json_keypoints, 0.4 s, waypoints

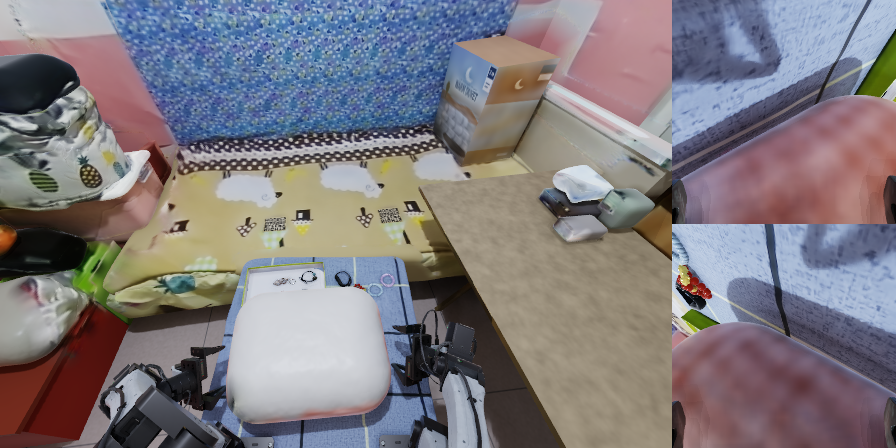R 222 -196 85, 54 55 -64, -80 8 -60, 98. L 177 283 74, 55 -51 -66, 81 14 57, 98. Camera -47 -36 860, 69 0 -72, -1 -100 -2
{"right": {"points": [157.6, -262.1, 162.0, 269.3, -201.0, 120.9, 175.2, -191.0, 50.0]}, "left": {"points": [110.9, 344.2, 152.8, 225.0, 291.5, 107.1, 129.1, 274.5, 40.1]}}

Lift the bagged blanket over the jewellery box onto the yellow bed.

{"right": {"points": [159.4, -243.0, 122.9, 265.6, -168.2, 90.8, 169.2, -153.5, 24.0]}, "left": {"points": [112.4, 332.7, 120.4, 224.6, 268.4, 86.0, 129.7, 247.8, 18.5]}}
